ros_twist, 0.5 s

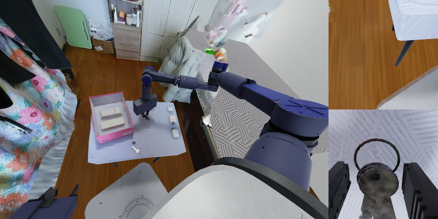R 496 -322 82, -15 0 -99, 1 -100 0, 29. L 346 160 117, 54 -34 -77, -53 -85 1, 82. Base. Head -40 62. Camera 205 -47 745, 31 -51 -80, -59 -76 25

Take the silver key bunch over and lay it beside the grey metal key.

right_twist: {linear: {x: 0.000, y: 0.001, z: 0.057}, angular: {x: 0.00, y: 0.00, z: -0.23}}
right_gripper: {position: 0.017}
left_twist: {linear: {x: 0.000, y: 0.000, z: 0.000}, angular: {x: 0.00, y: 0.00, z: 0.00}}
left_gripper: {position: 0.082}
cmd_vel: {linear: {x: 0.000, y: 0.000}, angular: {z: 0.000}}
head: {pan: 0.00, tilt: 0.00}
